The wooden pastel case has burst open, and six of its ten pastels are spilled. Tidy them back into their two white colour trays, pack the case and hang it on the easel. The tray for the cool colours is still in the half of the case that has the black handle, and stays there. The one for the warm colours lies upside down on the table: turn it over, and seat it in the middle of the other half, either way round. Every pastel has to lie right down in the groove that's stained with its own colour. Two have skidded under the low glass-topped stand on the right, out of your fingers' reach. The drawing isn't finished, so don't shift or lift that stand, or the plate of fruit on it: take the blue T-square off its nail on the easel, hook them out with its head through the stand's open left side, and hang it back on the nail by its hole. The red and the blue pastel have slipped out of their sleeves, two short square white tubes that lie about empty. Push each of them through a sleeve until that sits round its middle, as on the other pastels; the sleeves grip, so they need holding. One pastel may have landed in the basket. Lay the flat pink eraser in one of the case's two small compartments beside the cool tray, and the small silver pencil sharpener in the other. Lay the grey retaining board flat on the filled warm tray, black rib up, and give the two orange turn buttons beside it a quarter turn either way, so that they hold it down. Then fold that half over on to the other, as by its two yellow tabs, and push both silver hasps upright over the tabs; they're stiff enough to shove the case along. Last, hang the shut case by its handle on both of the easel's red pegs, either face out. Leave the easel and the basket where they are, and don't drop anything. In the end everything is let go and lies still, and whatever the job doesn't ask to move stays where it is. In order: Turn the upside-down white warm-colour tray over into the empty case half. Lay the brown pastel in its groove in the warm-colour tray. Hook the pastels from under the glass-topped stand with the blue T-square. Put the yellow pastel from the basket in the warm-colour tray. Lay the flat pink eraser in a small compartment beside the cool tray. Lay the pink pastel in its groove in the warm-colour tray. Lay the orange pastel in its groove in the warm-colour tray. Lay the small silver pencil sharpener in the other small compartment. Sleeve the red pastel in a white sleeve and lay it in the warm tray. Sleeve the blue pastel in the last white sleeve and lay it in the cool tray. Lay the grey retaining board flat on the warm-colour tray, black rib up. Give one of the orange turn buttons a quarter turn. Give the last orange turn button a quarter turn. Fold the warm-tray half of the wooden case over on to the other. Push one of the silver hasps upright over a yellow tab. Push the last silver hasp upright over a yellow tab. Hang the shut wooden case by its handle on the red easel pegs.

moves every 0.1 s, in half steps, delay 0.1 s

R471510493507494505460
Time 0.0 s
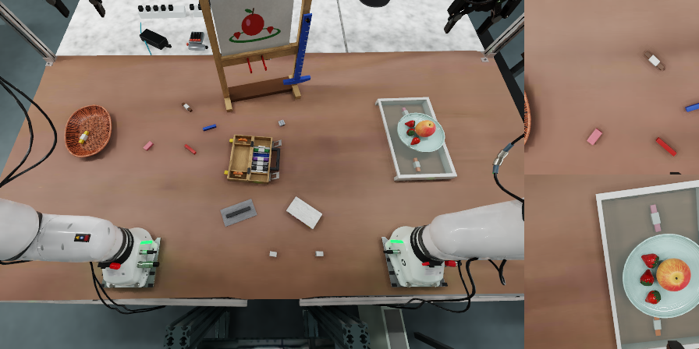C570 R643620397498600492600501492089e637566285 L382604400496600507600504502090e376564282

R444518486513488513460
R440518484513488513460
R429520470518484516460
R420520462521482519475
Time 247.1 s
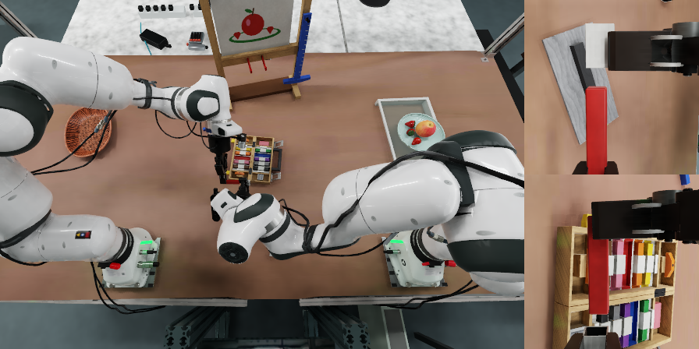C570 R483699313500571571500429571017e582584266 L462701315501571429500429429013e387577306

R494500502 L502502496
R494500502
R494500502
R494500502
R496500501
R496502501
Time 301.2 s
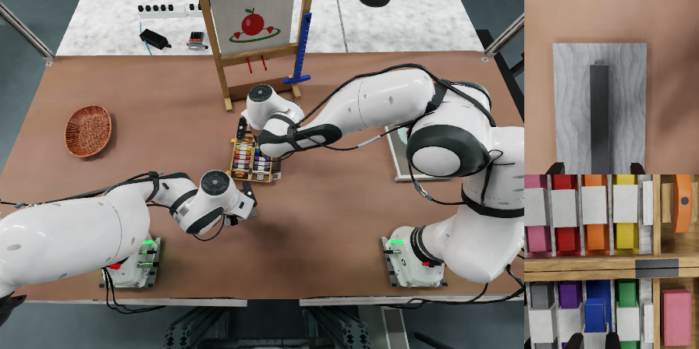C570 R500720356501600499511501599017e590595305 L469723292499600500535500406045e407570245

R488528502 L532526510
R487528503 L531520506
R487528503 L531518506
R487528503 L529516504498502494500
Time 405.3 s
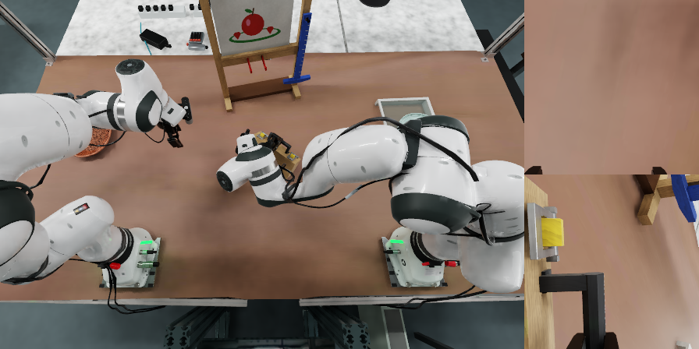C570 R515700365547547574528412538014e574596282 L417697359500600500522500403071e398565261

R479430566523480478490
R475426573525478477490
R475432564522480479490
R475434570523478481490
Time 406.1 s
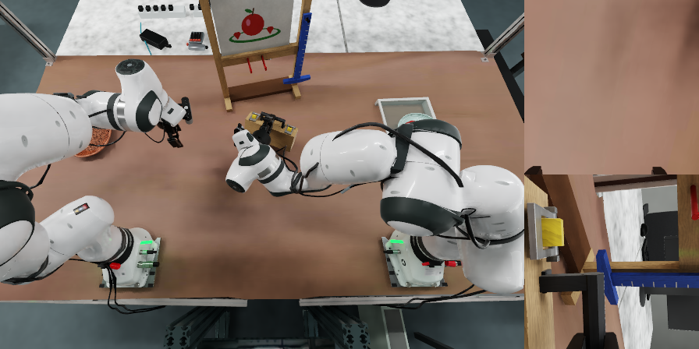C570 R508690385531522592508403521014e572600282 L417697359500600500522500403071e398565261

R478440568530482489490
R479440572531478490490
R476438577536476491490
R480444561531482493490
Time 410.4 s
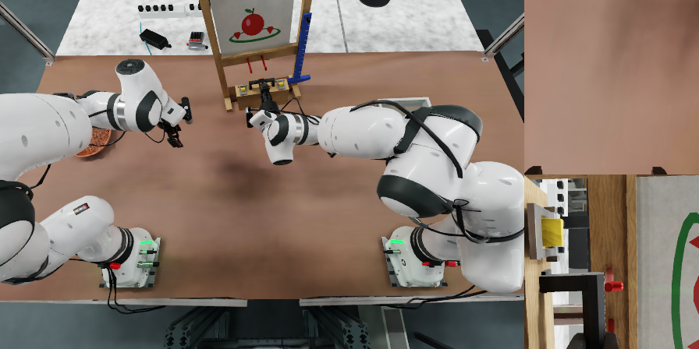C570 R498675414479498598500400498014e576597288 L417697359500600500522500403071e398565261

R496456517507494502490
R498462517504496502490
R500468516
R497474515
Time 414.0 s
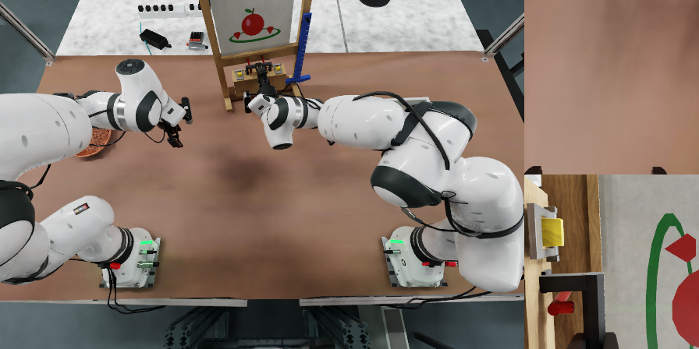C570 R495668426477495597502400496014e576601293 L417697359500600500522500403071e398565261

R495502522499500498490
R493502524
R493500524
R494504521
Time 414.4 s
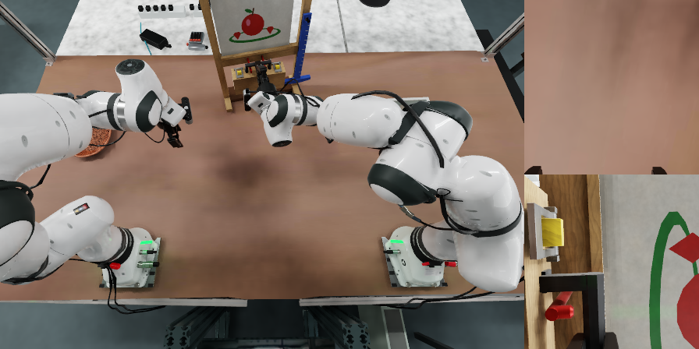C570 R495668428476496597502400496014e576602295 L417697359500600500522500403071e398565261

R494508518
R495514512
R495518509
R496520508
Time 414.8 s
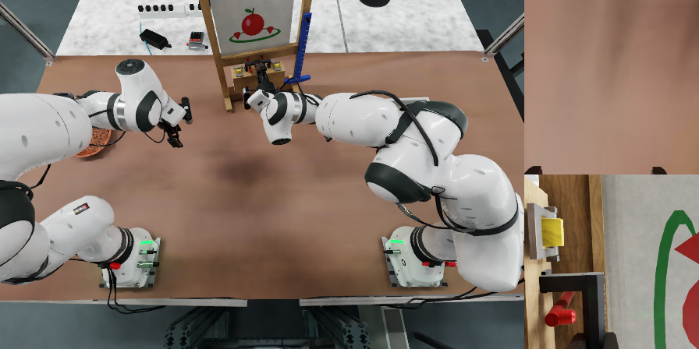C570 R494670430476496597502400496014e576604296 L417697359500600500522500403071e398565261

R498518507
R499512506
R499506506
R500504503
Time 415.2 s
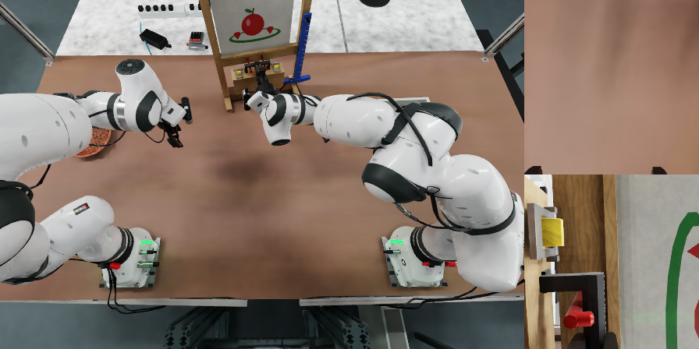C570 R494671431476496597501400496014e575606297 L417697359500600500522500403071e398565261

R500504503
R500504503
R500504503
R500504503
R501504502
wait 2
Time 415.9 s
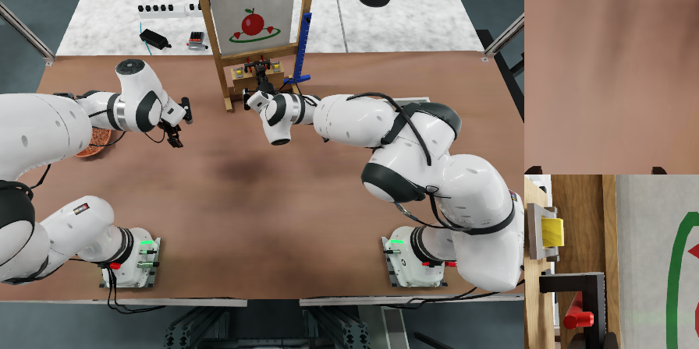C570 R494671431476496597502400496014e575606297 L417697359500600500522500403071e398565261

R502504499
R502504499
R502504499
R502504499
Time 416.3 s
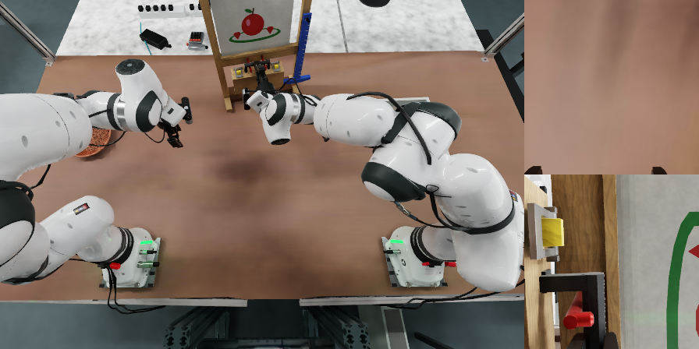C570 R494671431476496597501400496014e575606297 L417697359500600500522500403071e398565261

R502504499499500498514
R502504499499500498507
R502504499497500500507
R503504497
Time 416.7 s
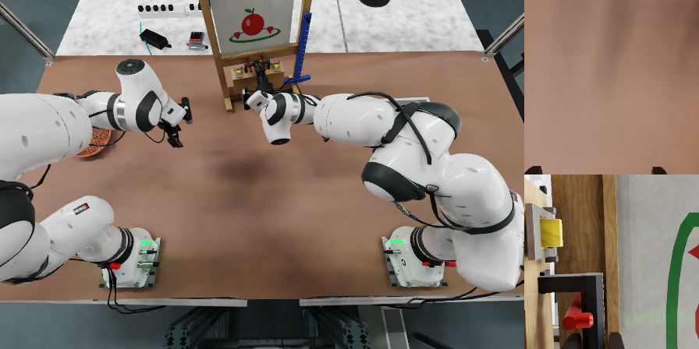C570 R494671431476495597501400496023e575606297 L417697359500600500522500403071e398565261

R505508496
R505510496
R505510496
R505510496
R505508496
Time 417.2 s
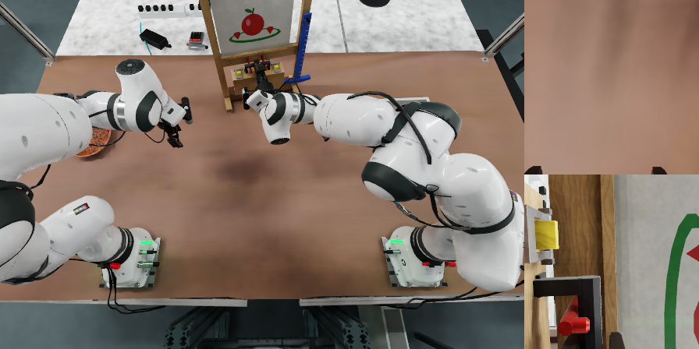C570 R493671431476496597501400496021e575606297 L417697359500600500522500403071e398565261

R505506496
R505502496
R503500497
R505498491
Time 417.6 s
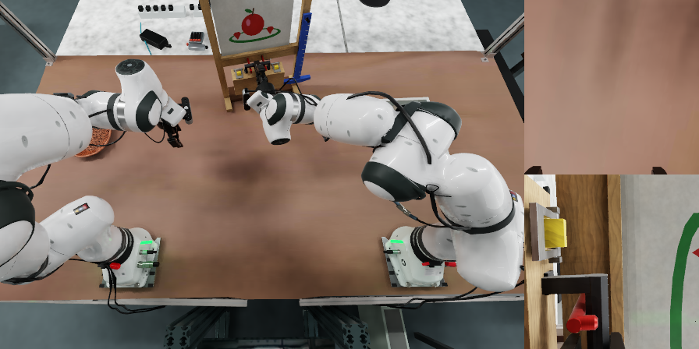C570 R494672431476497597501400497021e575606297 L417697359500600500522500403071e398565261

R506498485
R507498476
R509498470
R510498465
R512498461
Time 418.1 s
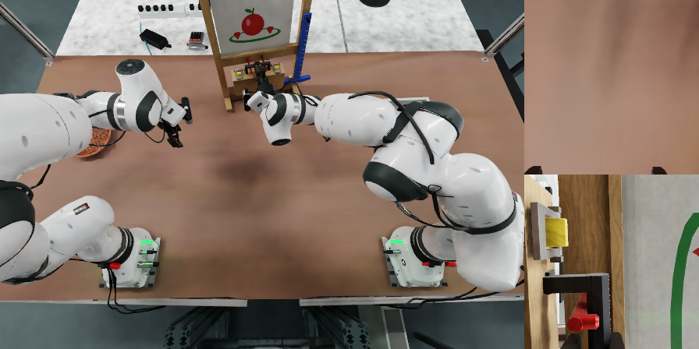C570 R494672429476498597500400498021e576604296 L417697359500600500522500403071e398565261

R515500452
R517500445
R521496428
R523490418
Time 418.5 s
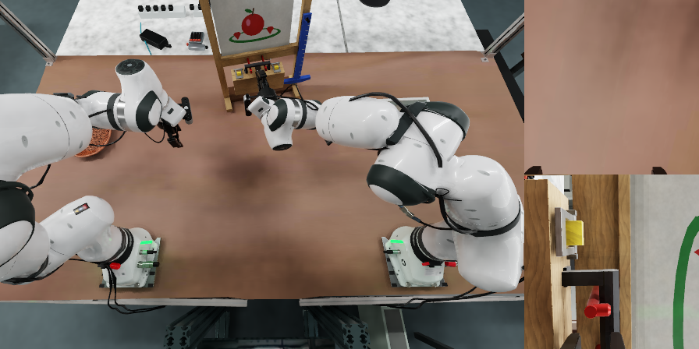C570 R495674423476499597499400498021e576601293 L417697359500600500522500403071e398565261

R522486430504500505500
R525484436504500505538
R524484444504500507538
R523484452504502507538
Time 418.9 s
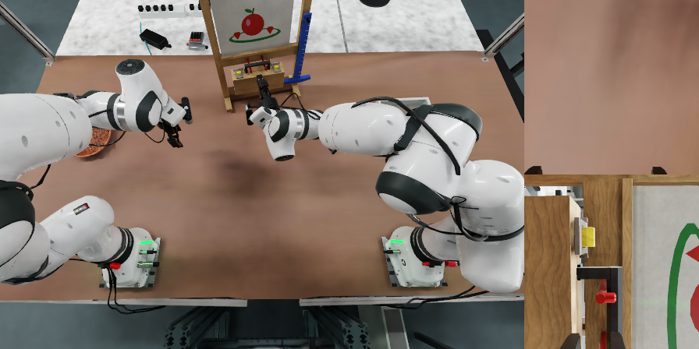C570 R497675413476499597498400498041e577597289 L417697359500600500522500403071e398565261

R519484463504502507525
R514484467502500506512
R515484472502502506500
R514482473504502507500
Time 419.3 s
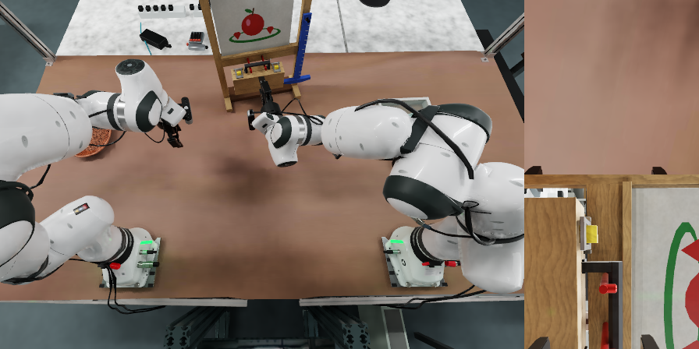C570 R499675409475499597498400498060e578594287 L417697359500600500522500403071e398565261

R514482473504502507500
R512482477504502507500
R512484477504502507500
R512482477504502507500
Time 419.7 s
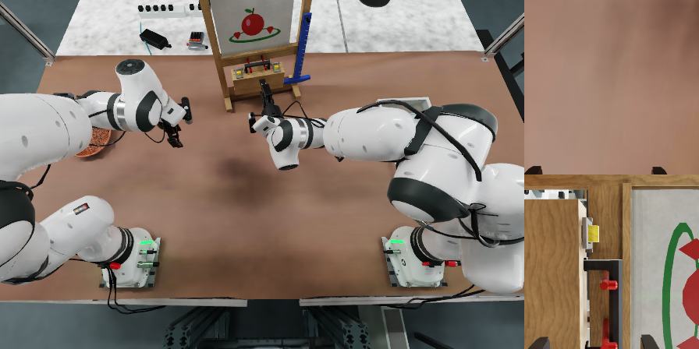C570 R499675407475499597498400498060e578593285 L417697359500600500522500403071e398565261

R510482481504502507500
R510482487504502507500
R510482490504502507500
R508482494504502507500
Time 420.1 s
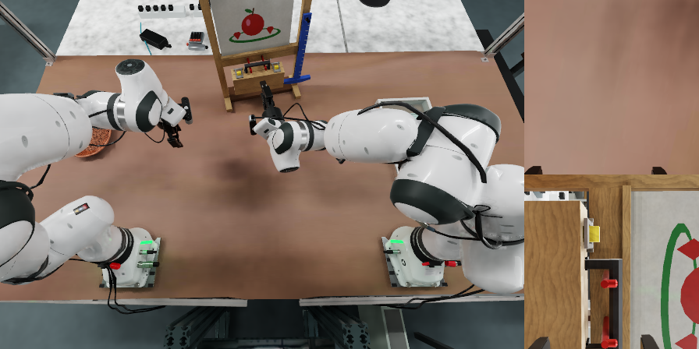C570 R500675405475499597498400498060e579592285 L417697359500600500522500403071e398565261

R508482494504502507500
R506482495504502507500
R506486495502502506500
R505490496
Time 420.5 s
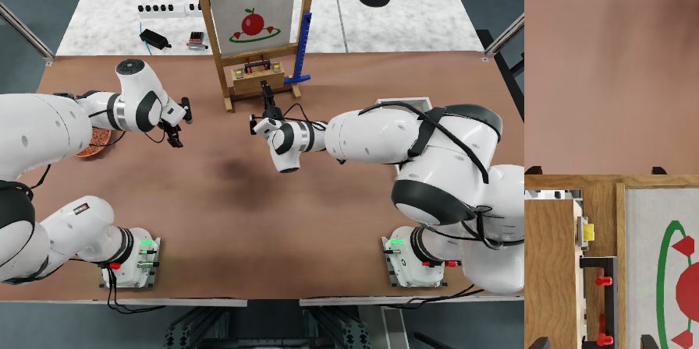C570 R500674404476497597500400497060e579591284 L417697359500600500522500403071e398565261

R504494499
R504496502
R503498503
hold
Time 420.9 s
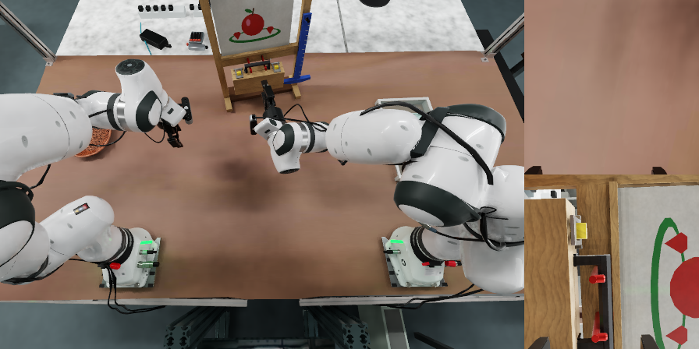C570 R501673404477497597501400497060e579591284 L417697359500600500522500403071e398565261

hold
hold
R497504500
R498504501
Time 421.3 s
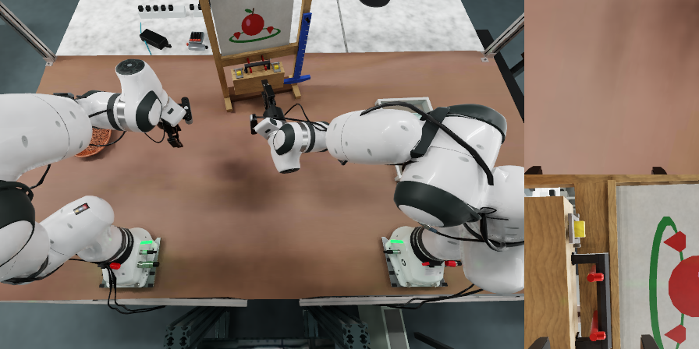C570 R501673404477496597501400497060e579591283 L417697359500600500522500403071e398565261

R498504501
hold
hold
hold
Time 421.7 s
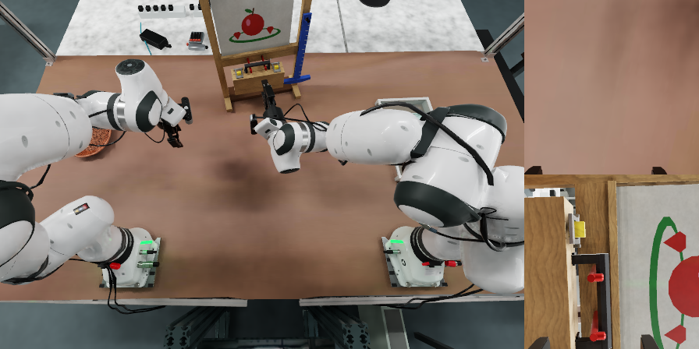C570 R501673404476496597501400497060e579591283 L417697359500600500522500403071e398565261

hold
hold
hold
hold
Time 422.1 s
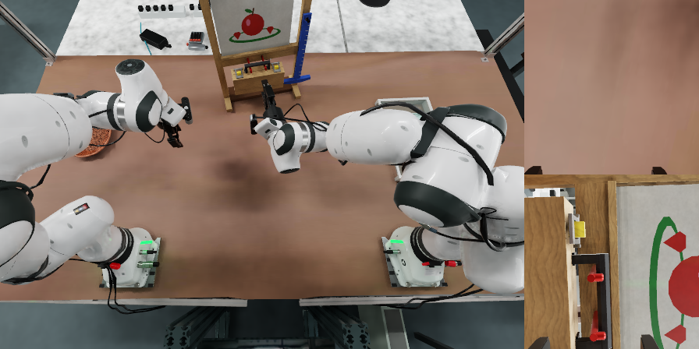C570 R501673404476496597501400497060e579591283 L417697359500600500522500403071e398565261

hold
hold
hold
hold
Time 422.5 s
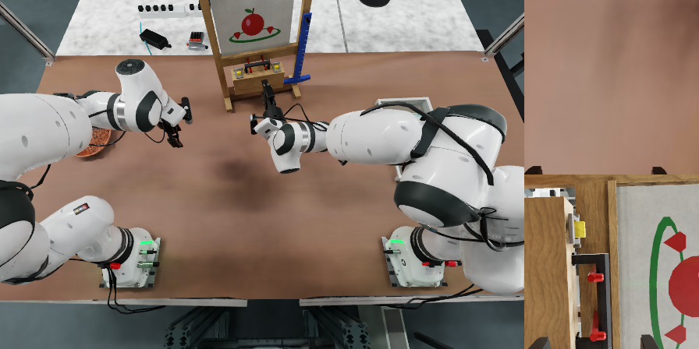C570 R501673404476496597501400497060e579591283 L417697359500600500522500403071e398565261

done
